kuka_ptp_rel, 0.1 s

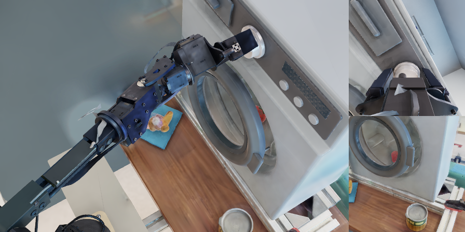R joints 23 -22 33 -114 23 58, 340 84 428, 100 2 0, 1 -52 86, 47. Camera 56 -206 936, 24 41 -88, 86 -51 0

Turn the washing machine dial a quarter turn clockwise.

PTP_REL {A1 0.03, A2 -0.02, A3 -0.11, A4 0.02, A5 0.29, A6 6.71}
GRIP(40.1)
